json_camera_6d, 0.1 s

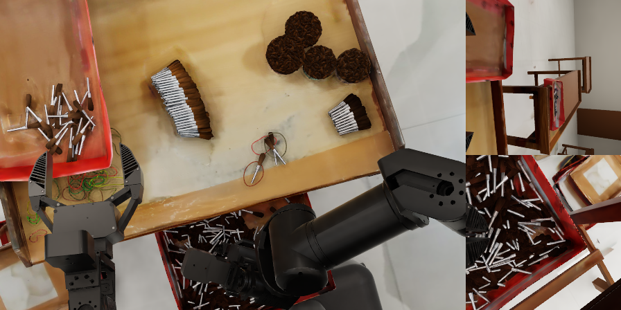R -22 197 1197, -33 -5 94, 27 -96 5, 6. L -201 -20 836, -12 -94 32, 99 -11 3, 94. Camera 1062, 1 -5 -100
{"right": {"position": [-0.022, 0.197, 1.197], "rotation": [-0.902, -0.274, -0.333, 0.274, -0.960, 0.048], "gripper": 0.006}, "left": {"position": [-0.201, -0.020, 0.836], "rotation": [-0.005, -0.325, -0.946, 0.993, -0.115, 0.035], "gripper": 0.094}}

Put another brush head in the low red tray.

{"right": {"position": [-0.021, 0.199, 1.205], "rotation": [-0.903, -0.275, -0.331, 0.275, -0.960, 0.049], "gripper": 0.024}, "left": {"position": [-0.201, -0.020, 0.836], "rotation": [-0.005, -0.325, -0.946, 0.993, -0.115, 0.035], "gripper": 0.094}}
